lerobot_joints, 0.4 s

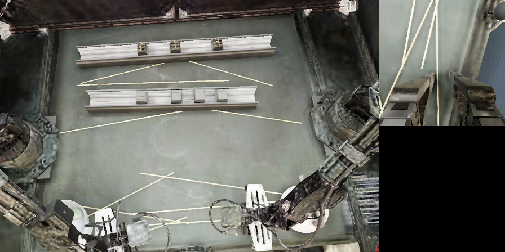R joints 42 17 27 -33 32 69, -244 -119 14, 1 40 -92, -100 2 0, 22. L joints -49 16 25 23 41 -80, -269 170 13, 5 -30 -95, -97 -23 2, 22. Camera -283 11 831, 36 -2 -93, -8 -100 0
{"right_j1.pos": 42.4, "right_j2.pos": 17.0, "right_j3.pos": 26.6, "right_j4.pos": -32.6, "right_j5.pos": 32.2, "right_j6.pos": 69.5, "right_grip.pos": 41, "left_j1.pos": -48.9, "left_j2.pos": 16.3, "left_j3.pos": 25.3, "left_j4.pos": 22.9, "left_j5.pos": 41.0, "left_j6.pos": -79.7, "left_grip.pos": 42}

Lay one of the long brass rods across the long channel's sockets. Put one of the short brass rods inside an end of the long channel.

{"right_j1.pos": 42.4, "right_j2.pos": 17.5, "right_j3.pos": 26.6, "right_j4.pos": -32.2, "right_j5.pos": 32.7, "right_j6.pos": 69.3, "right_grip.pos": 31, "left_j1.pos": -48.9, "left_j2.pos": 16.8, "left_j3.pos": 25.4, "left_j4.pos": 22.7, "left_j5.pos": 41.4, "left_j6.pos": -79.3, "left_grip.pos": 29}
